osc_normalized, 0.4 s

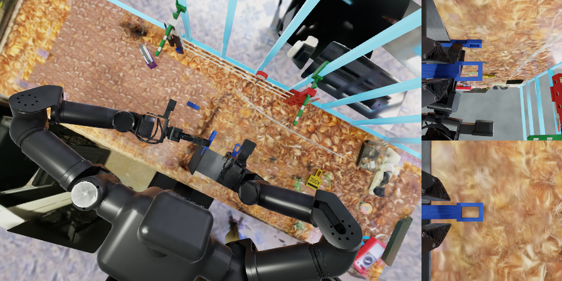R 269 -112 28, 17 1 -99, 6 -100 0, 33. L 263 34 128, 23 -94 -27, 1 -28 96, 22. Camera 295 32 996, -1 -1 -100, 52 -86 0

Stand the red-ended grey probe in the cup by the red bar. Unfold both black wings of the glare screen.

[0.004, 0.002, -0.026, 0.000, 0.000, 0.000, 0.37, 0.000, 0.000, 0.000, 0.000, 0.000, 0.000, 0.70]
